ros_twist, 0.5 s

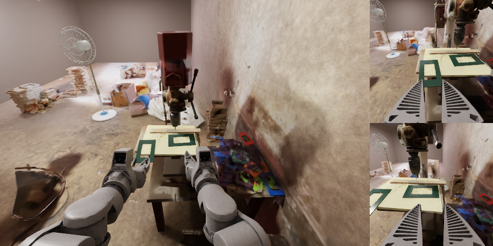R 520 -18 47, 93 10 -35, 10 -99 -2, 52. L 468 199 59, 89 1 -46, 0 -100 -2, 42. Base. Camera 45 25 511, 84 0 -54, 0 -100 0

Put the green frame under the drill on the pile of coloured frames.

right_twist: {linear: {x: 0.031, y: -0.004, z: 0.002}, angular: {x: -0.01, y: 0.00, z: 0.00}}
right_gripper: {position: 0.052}
left_twist: {linear: {x: 0.026, y: -0.004, z: -0.004}, angular: {x: 0.01, y: -0.01, z: 0.02}}
left_gripper: {position: 0.042}
cmd_vel: {linear: {x: 0.000, y: 0.000}, angular: {z: 0.000}}
